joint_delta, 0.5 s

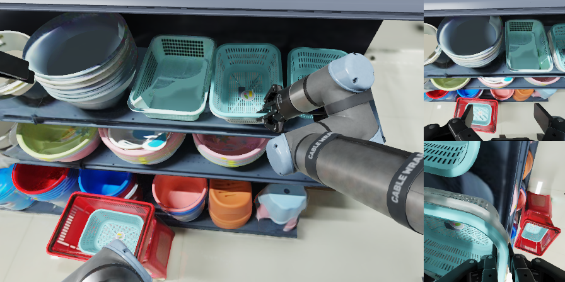R joints -64 -104 -122 -16 107 113, 551 -100 114, 28 46 -84, -94 -3 -33, 17. L joints -44 -53 -110 -85 69 42, 378 363 427, 50 1 -86, -1 -100 -2, 87. Camera 74 -18 744, 52 7 -85, 8 -100 -4

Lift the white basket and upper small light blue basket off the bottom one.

R498468499513508502483
